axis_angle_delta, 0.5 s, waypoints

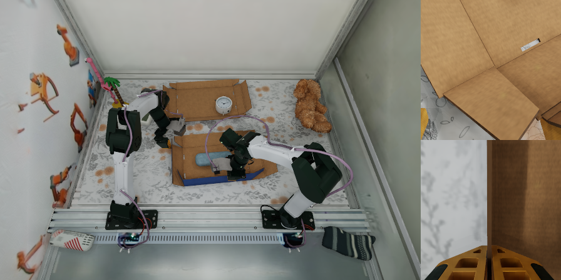R 166 -84 49, -16 24 -96, 98 10 -14, 2. L 354 163 28, -33 -40 -86, -91 38 17, 92. Camera -179 -1 946, 50 0 -87, 0 -100 0

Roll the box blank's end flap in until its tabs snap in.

right position: 0.5 -0.1 -0.1; rotation: -0.22 -0.86 0.46 2.2; gripper: 0.0
left position: 0.0 -2.2 1.0; rotation: 0.54 0.62 -0.57 6.7; gripper: 9.2
